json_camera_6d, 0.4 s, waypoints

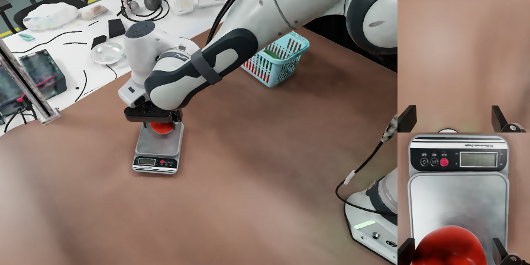R -125 -20 834, 1 58 81, -100 -6 6, 88. L -645 244 161, 9 62 78, 61 -66 45, 88. Camera 739, -1 -59 -81
{"right": {"position": [-0.125, -0.020, 0.834], "rotation": [-0.086, 0.811, -0.579, -0.996, -0.064, 0.058], "gripper": 0.088}, "left": {"position": [-0.645, 0.244, 0.161], "rotation": [-0.791, -0.432, 0.433, 0.605, -0.657, 0.450], "gripper": 0.088}}

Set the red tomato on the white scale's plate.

{"right": {"position": [-0.122, -0.039, 0.779], "rotation": [-0.085, 0.810, -0.580, -0.996, -0.064, 0.057], "gripper": 0.088}, "left": {"position": [-0.645, 0.244, 0.161], "rotation": [-0.791, -0.432, 0.433, 0.605, -0.657, 0.450], "gripper": 0.088}}
